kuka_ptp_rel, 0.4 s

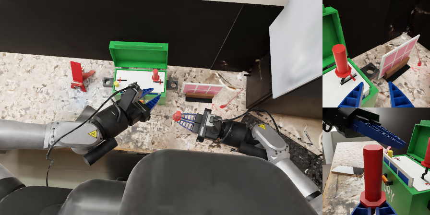R joints -10 -44 37 -87 36 -50 -33, 291 -27 162, 22 97 -7, 98 -22 1, 5. L joints -48 73 -89 -132 -40 38 -19, 357 62 210, 66 -63 -41, -63 -76 15, 32. Camera 125 17 914, 26 2 -97, 8 -100 0

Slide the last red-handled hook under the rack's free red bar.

R: PTP_REL {A1 -3.94, A2 1.24, A3 1.78, A4 2.92, A5 0.97, A6 -2.10, A7 0.99}
R: GRIP(0.0)
L: PTP_REL {A1 8.17, A2 5.10, A3 15.38, A4 6.50, A5 -22.52, A6 -29.42, A7 -18.46}
L: GRIP(31.6)
